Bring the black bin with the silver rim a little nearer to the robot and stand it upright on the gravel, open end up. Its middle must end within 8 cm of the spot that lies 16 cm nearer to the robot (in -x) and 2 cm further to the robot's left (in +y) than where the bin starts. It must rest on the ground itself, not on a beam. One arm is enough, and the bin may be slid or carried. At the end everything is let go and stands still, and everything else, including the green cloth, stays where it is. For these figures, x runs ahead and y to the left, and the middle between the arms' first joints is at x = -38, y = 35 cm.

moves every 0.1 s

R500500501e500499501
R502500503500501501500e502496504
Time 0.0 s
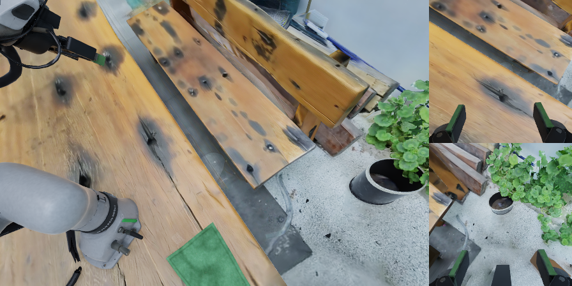C560 R648581263519588544592500460091e576537131 L404585364518590541591501458091e360540223

R504499506500503501500e504491508
R507498511499504502500e506484514
R511496517499507503500e510477521
R516495524499509504500e513470529
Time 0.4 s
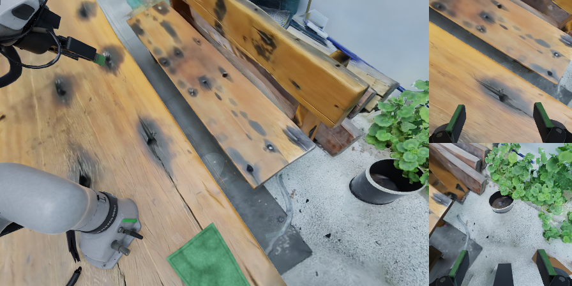C560 R650581264519589542590501457091e578535134 L404585364518590541591501458091e360540223

R519496531499510504500e517464537
R522498537498511505500e521460545
R524501543498513506500e524458552
R526505549497514506500e527457560
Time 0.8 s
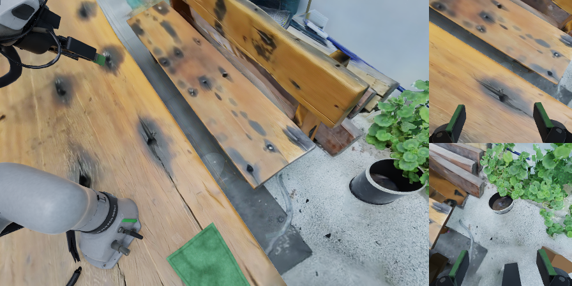C560 R655582272519590539585505447091e582526144 L404585364518590541591501458091e360540223

R528509554497515507500e531458568
R529515560497516507500e534461575
R530521565497517507500e537465581
R531528569497518508500e540470588
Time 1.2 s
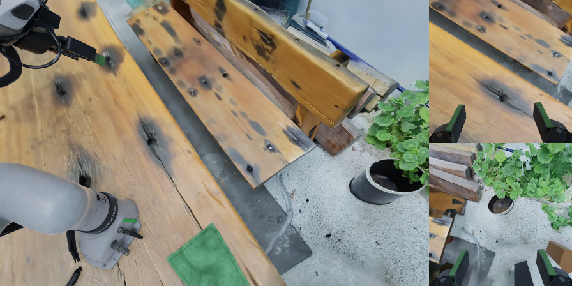C560 R664587285519592533575508435091e591515162 L404585364518590541591501458091e360540223

R531537573497519508500e542477593
R531546576497519508500e544486598
R531555578497520508500e546495601
R530565578497520508500e547505604
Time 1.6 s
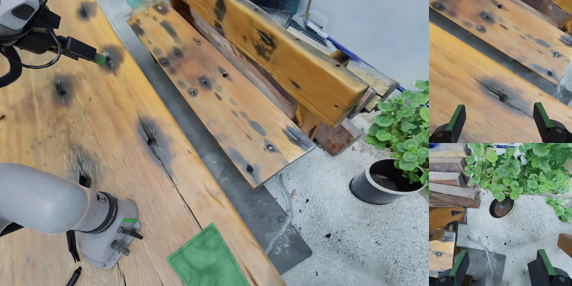C560 R672600303518595526561510422091e603511187 L404585364518590541591501458091e360540223

R528575577497520508500e547516605
R526585575498521508500e546527604
R524594571498521508500e545538602
R521603566498522508500e543549598
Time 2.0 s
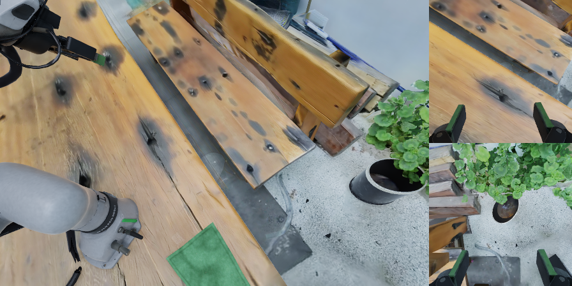C560 R679626321515597519544510411091e615517214 L404585364518590541591501458091e360540223

R517611561498522507500e541559594
R512618555498522507500e538569588
R507624548498522507500e535577581
R503628540498522506500e531584573
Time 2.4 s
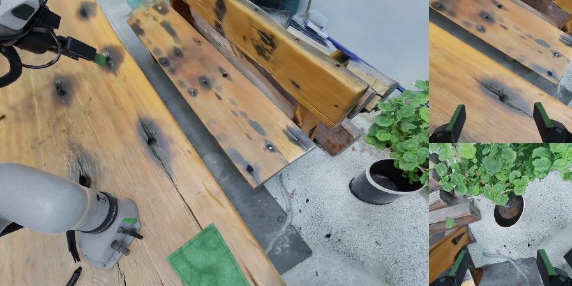C560 R681661332512599511524508403091e626535238 L404585364518590541591501458091e360540223

R499630532498522506500e527590564
R495631523498521506500e523594555
R491631514498521505500e518596546
R487629506499521505500e514597537
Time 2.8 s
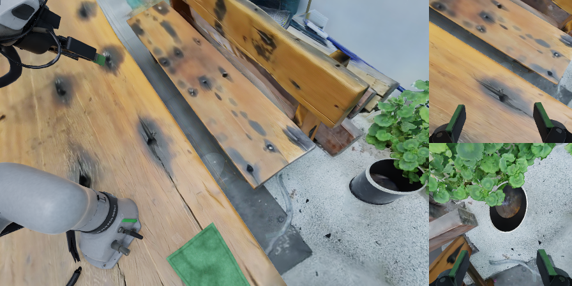C560 R679696335508600505506505400091e633556253 L404585364518590541591501458091e360540223

R484625499499521504500e510597528
R481621492499520504500e506595520
R479614486499519503500e502592513
R478607482499519503500e499588506
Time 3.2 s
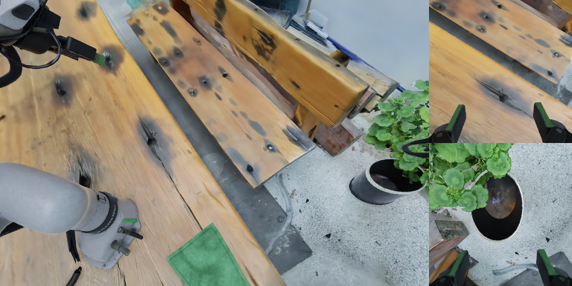C560 R671737327503600499485499401091e636585260 L404585364518590541591501458091e360540223

R477599478499518502500e497582500
R477591476500517502500e495576496
R477581476500516502500e494570492
R479572476500514501500e493562490
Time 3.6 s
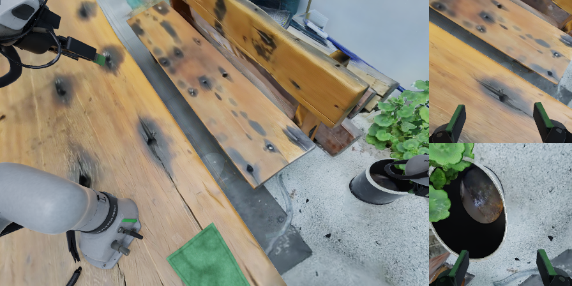C560 R664762317500600496472496404091e635605260 L404585364518590541591501458091e360540223

R481562478500513501500e492554489
R483551481500512501500e492546489
R486541486501510500500e493537490
R489530491501508500500e493528492
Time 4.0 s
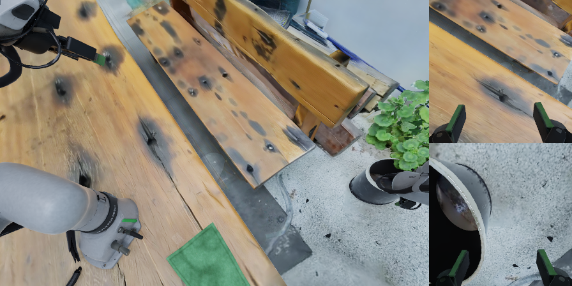C560 R658780307498600493462493408091e634619256 L404585364518590541591501458091e360540223

R493519498502506500500e495519494
R496510503502504500500e496511497
R499503506502504499500
R499500507502503499500
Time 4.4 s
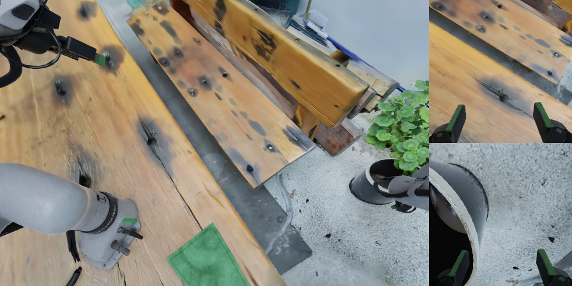C560 R657784305498600494460493409091e633623255 L404585364518590541591501458091e360540223

R499499507
R499499505
R499500504
R499500503
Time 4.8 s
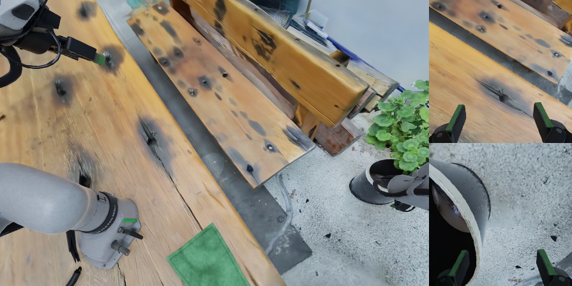C560 R656784307498600495459494409091e632623255 L404585364518590541591501458091e360540223

hold
hold
hold
R503500499
R503500499
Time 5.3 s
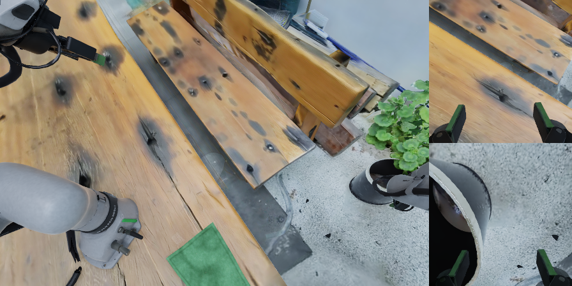C560 R656784307498600495458495410091e632623255 L404585364518590541591501458091e360540223

hold
hold
hold
hold
hold
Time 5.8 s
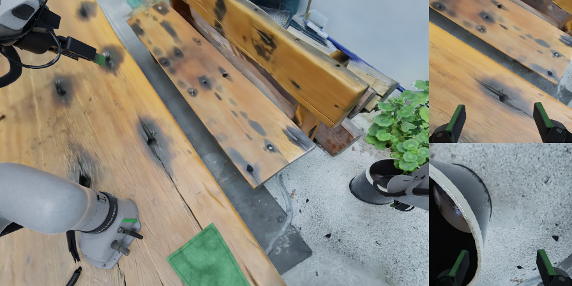C560 R656784307498600495458495410091e632623255 L404585364518590541591501458091e360540223

R499502502500495501475
R498503505501490502475
R497504505502487502478
R496505506502483503483
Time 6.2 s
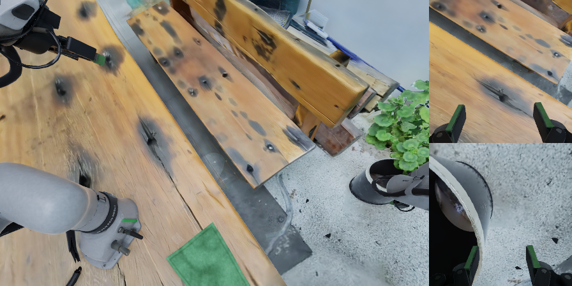C560 R657784308499600496463496407066e632624255 L404585364518590541591501458091e360540223

R495506507503481503493
R495505508503482504494
R497504506502487504500
R499502504502492503500
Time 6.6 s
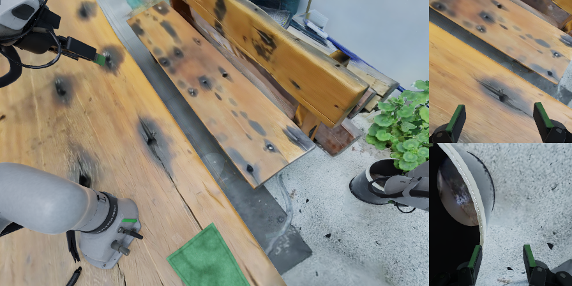C560 R656786309499600497476497403060e631626254 L404585364518590541591501458091e360540223

R500501503501495503500
R499501502501497503500
R499501502501497503500
R498501501500498502500
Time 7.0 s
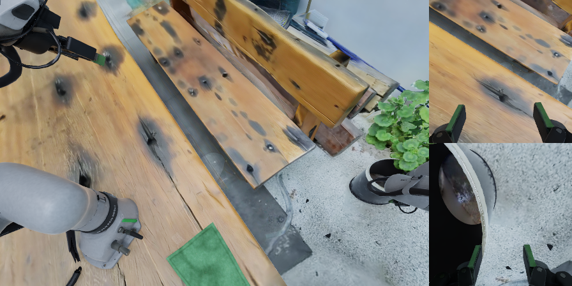C560 R656786310498600498479498402060e631627254 L404585364518590541591501458091e360540223

R498501501
R498501500e507500497
Re507500497
Re507500497
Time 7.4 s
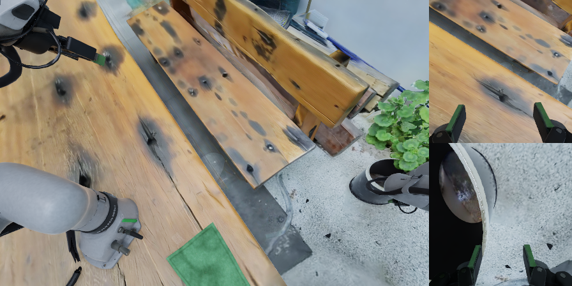C560 R655786310497600499480498402060e631627254 L404585364518590541591501458091e360540223

Re507500497
Re507500497
R500501497
R499502495
R499502494
R498503493
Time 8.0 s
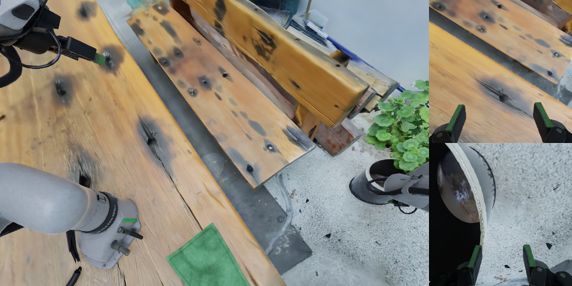C560 R655786309497600498480498402060e631627254 L404585364518590541591501458091e360540223

R498503492
R498502492
R498502492
R498502491
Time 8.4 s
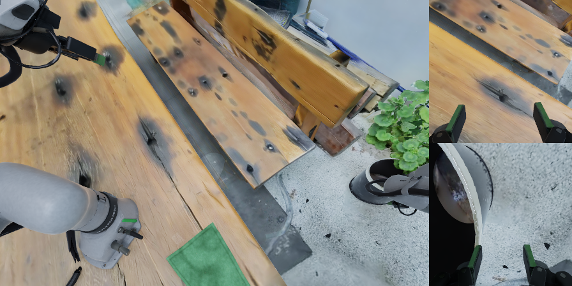C560 R654787308496600497480497402060e631627254 L404585364518590541591501458091e360540223

R498503490
R498503489
R498503487
R499503485501501499500
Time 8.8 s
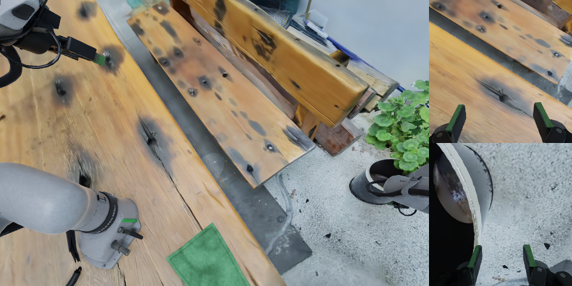C560 R654787308496600498480497402060e631627254 L404585364518590541591501458091e360540223

R499503485
R499503485
R499502485
R499502485
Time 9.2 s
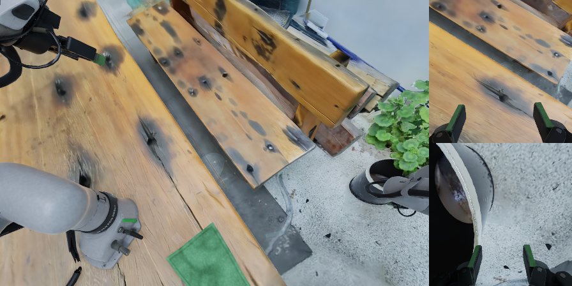C560 R654787308497600499480499402060e631627254 L404585364518590541591501458091e360540223

R499502485
R499502485
R499502485
R499502485
R499502485
R499502485
R499502485
R499502485
R499502485
R498503484
R498504484
R497505483
R496505481
R496506480
R496506478
R496507477
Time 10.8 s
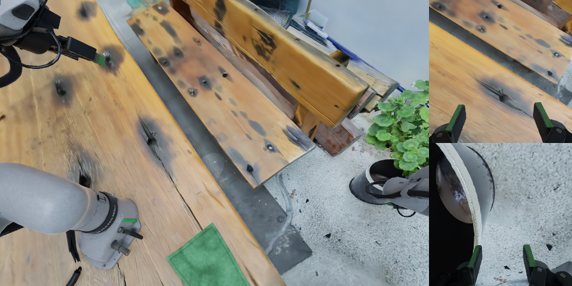C560 R654788308497600500479500402060e631627254 L404585364518590541591501458091e360540223

R495507476
R495507475
R496507474497501501500
R496506474497501501500
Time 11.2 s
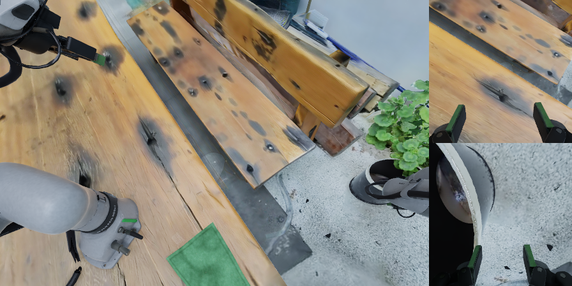C560 R654788307498600501479500402060e631627254 L404585364518590541591501458091e360540223

R496506474497501501500
R496507475497501501500
R496507475497501501500
R496507476497501501500
R497507476497500500500
R497507476497500500500
R497507476497500500500
R497507476497500500500
R497507476497500500500
R497507476497500500500
R497507476497500500500
R497507476497500500500
R500500500500500500500
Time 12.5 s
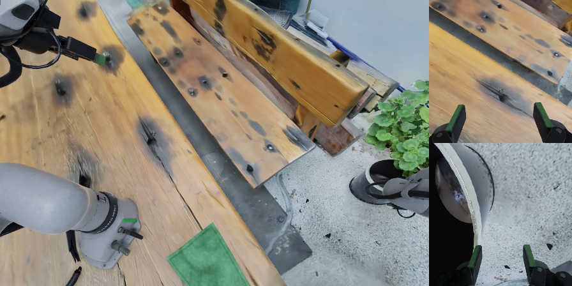C560 R654788307497600501479500402060e632627254 L404585364518590541591501458091e360540223

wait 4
R498500496498499500500
R498500494497499501500
R497501491497499501500
R496502489497499501500
R496502487497499501500
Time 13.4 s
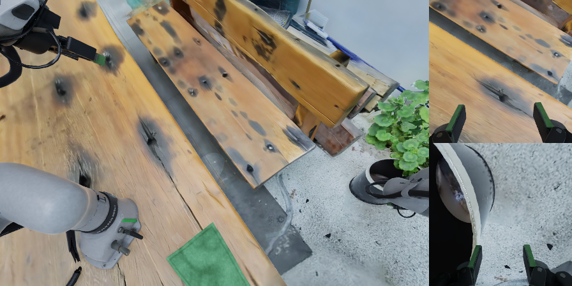C560 R654788307497600501479500402060e632627254 L404585364518590541591501458091e360540223

R495502484497500501500
R495502482497500501500
R495502480497500501500
R495502478497500501500
R496502477497501501500
R498502476
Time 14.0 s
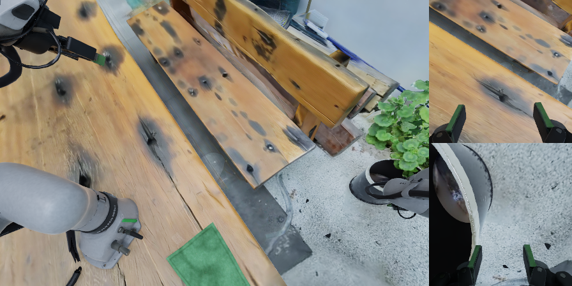C560 R654788305496600500479499402060e632626254 L404585364518590541591501458091e360540223

R499502476
R501500483
R503497492
R503495498
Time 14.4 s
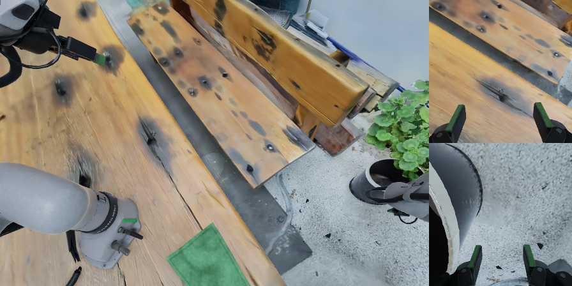C560 R653789300495600497478496402060e633626253 L404585364518590541591501458091e360540223

R502494500
R502494500
R502494500
R502495500
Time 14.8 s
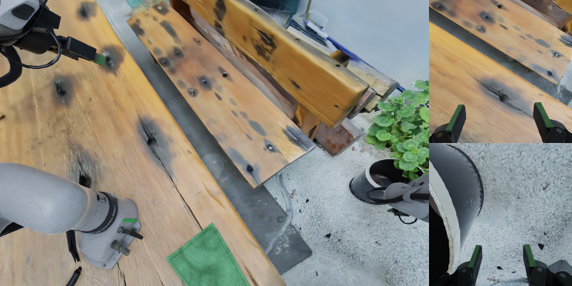C560 R653789300495600498478497402060e633626254 L404585364518590541591501458091e360540223

R501495499
R501496499
R501497499
hold
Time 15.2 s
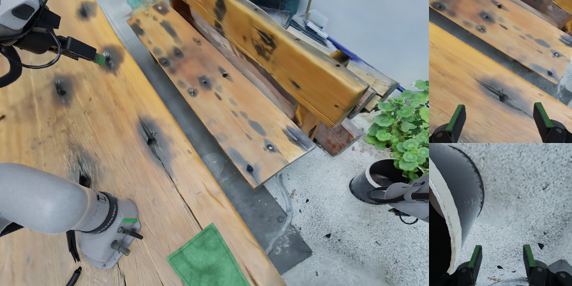C560 R653788300496600498478497402060e633625254 L404585364518590541591501458091e360540223

hold
hold
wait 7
R502497505
R503493509
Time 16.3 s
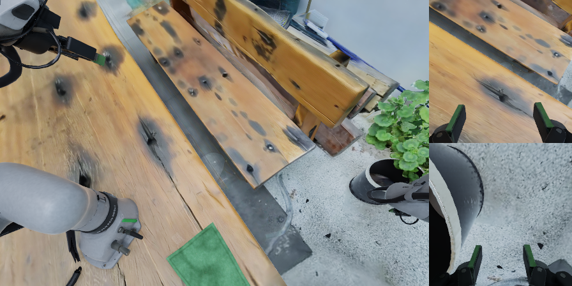C560 R654788300496600498478497402060e634624254 L404585364518590541591501458091e360540223

R506491515
R507491519
R507492518
R504495512
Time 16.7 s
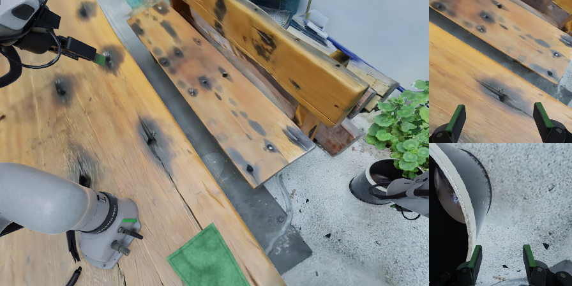C560 R656785304497600500478499402060e634623255 L404585364518590541591501458091e360540223

R503498510
R502500508
R503501509
R503502509
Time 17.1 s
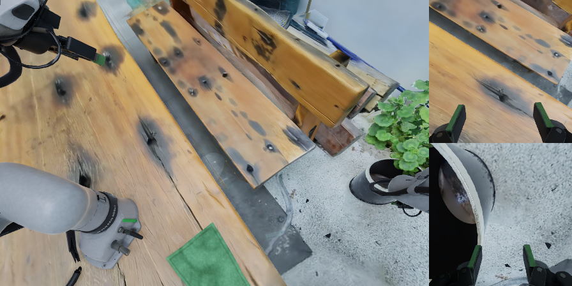C560 R657784307496600500478499402060e634623255 L404585364518590541591501458091e360540223

R502503507
R501506505
R500509503
R500510501
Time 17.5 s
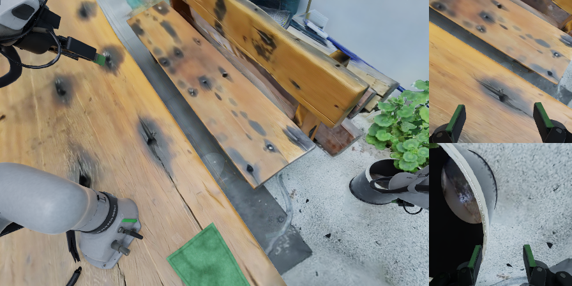C560 R658783309496600500478499402060e634624254 L404585364518590541591501458091e360540223

R500509500
R500507500
R500506501
R500505501
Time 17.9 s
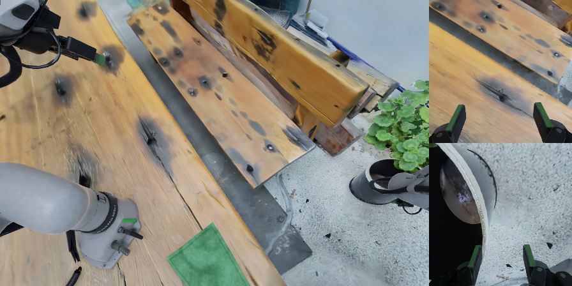C560 R658785309496600499478498402060e633625254 L404585364518590541591501458091e360540223

R500505501
R500504500
R500503500
hold
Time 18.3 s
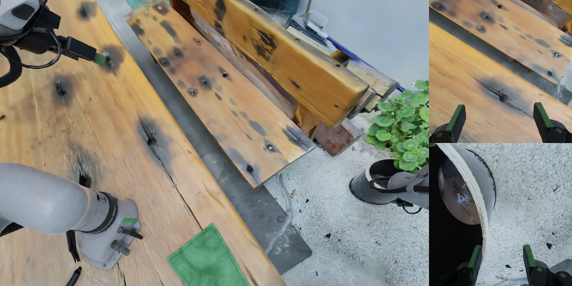C560 R658786309495600498479497402060e633627253 L404585364518590541591501458091e360540223

hold
hold
hold
R499500497
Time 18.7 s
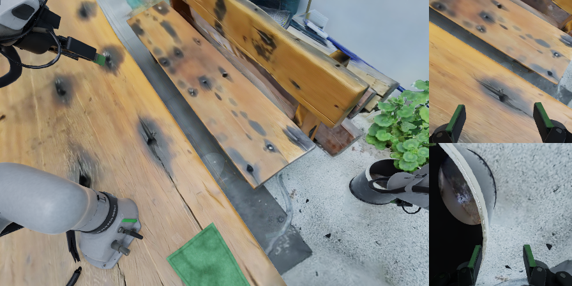C560 R658786309496600498479497402060e632627253 L404585364518590541591501458091e360540223

R498501495
R497503493
R496503491
R496503491
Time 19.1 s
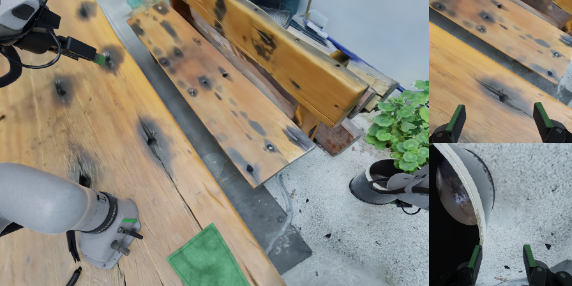C560 R657787308496600498479497402060e632627253 L404585364518590541591501458091e360540223

R496503491
R496503491
R496503492
R497502494
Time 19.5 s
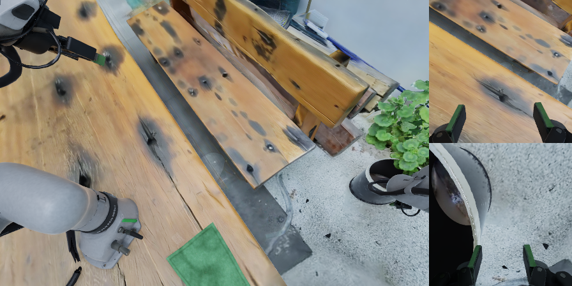C560 R656787307495600497479496402060e632627253 L404585364518590541591501458091e360540223

R498502495
R498502495
R498502495
R498501495
R498501495
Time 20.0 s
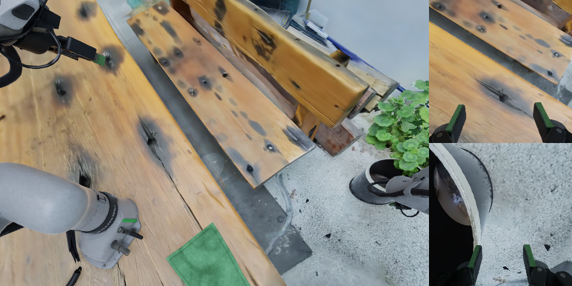C560 R656787307496600498479498402060e632627253 L404585364518590541591501458091e360540223

R498501495
R498501495
R498501495
R498501495
R498501495
R498501495
R498501495
R497502494
R496503492
R496503491
R495503490
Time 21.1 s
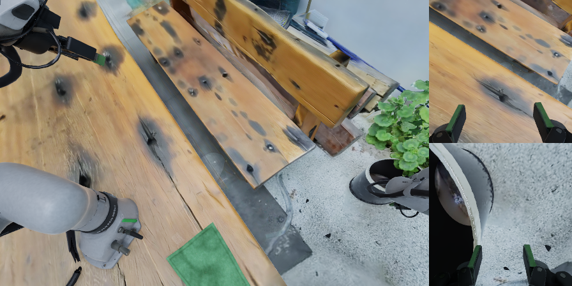C560 R656787307497600499479498402060e632627253 L404585364518590541591501458091e360540223

R496503489499499501488
R496502489499498501488
R498501487499495501476
R498502483498492502486
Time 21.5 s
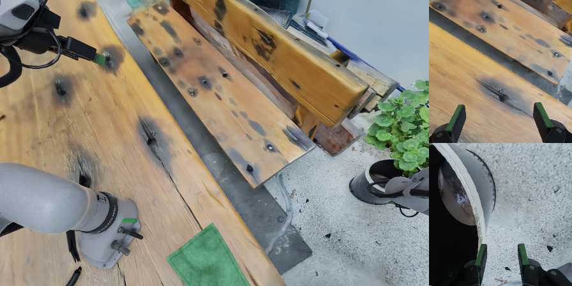C560 R657787308498600501480500402041e632627253 L404585364518590541591501458091e360540223

R501502482498489502474
R503503480498488502485
R506503480498487502474
R510500487500487502483
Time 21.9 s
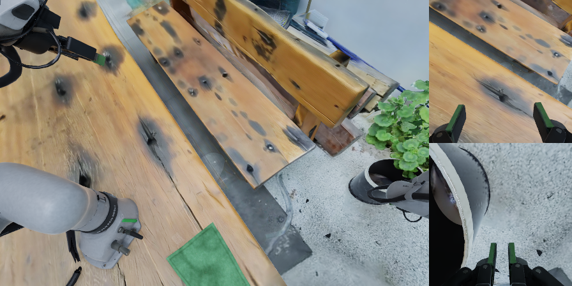C560 R657788303498600498489498401017e633627253 L404585364518590541591501458091e360540223

R512497494501488502485
R512496497502489502491
R509496498502491502500
R508496498502491502500
